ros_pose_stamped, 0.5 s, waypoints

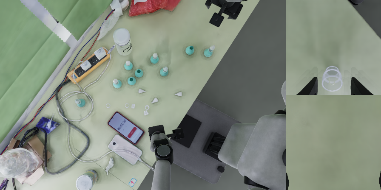R 293 -464 187, 0 0 -100, 100 -2 0, 89. L 280 122 30, 1 0 -100, -63 78 0, 32. Camera 362 101 1157, 6 -11 -99, -89 -46 0
right_pose: {position: {x: 0.2932, y: -0.4640, z: 0.1869}, orientation: {x: -0.713, y: -0.701, z: 0.002, w: 0.001}}
right_gripper: {position: 0.0892}
left_pose: {position: {x: 0.2801, y: 0.1219, z: 0.0305}, orientation: {x: -0.332, y: 0.943, z: 0.001, w: 0.003}}
left_gripper: {position: 0.0325}

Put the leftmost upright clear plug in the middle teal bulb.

right_pose: {position: {x: 0.2929, y: -0.4640, z: 0.1870}, orientation: {x: -0.713, y: -0.701, z: 0.003, w: 0.001}}
left_pose: {position: {x: 0.2830, y: 0.1216, z: 0.0209}, orientation: {x: -0.329, y: 0.944, z: -0.002, w: 0.002}}
